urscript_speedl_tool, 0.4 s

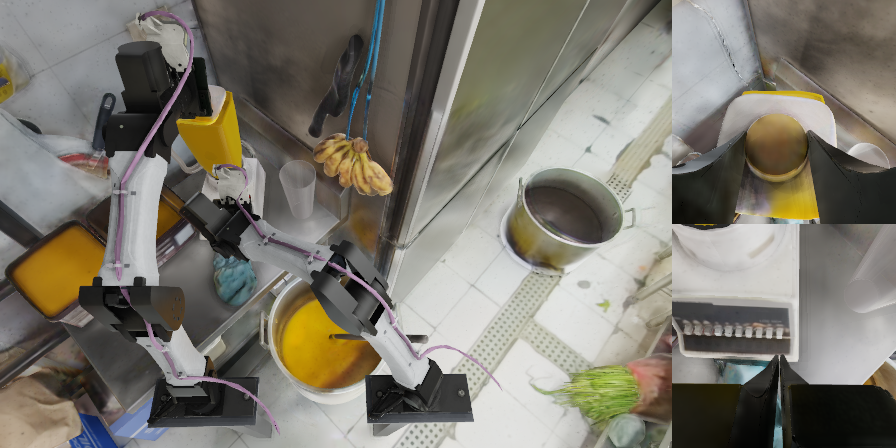R -218 824 508, -3 57 82, 100 0 4, 1. L -276 545 622, 1 34 94, 100 2 -2, 51. Camera 963, 0 86 51, 100 0 0

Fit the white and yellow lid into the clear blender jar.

speedl(in_tool([-0.007, -0.005, 0.015, 0.00, -0.01, -0.01]), a=5) # right
rq_move(255) # right
speedl(in_tool([-0.018, 0.001, 0.048, 0.01, -0.01, 0.00]), a=5) # left
rq_move(225) # left
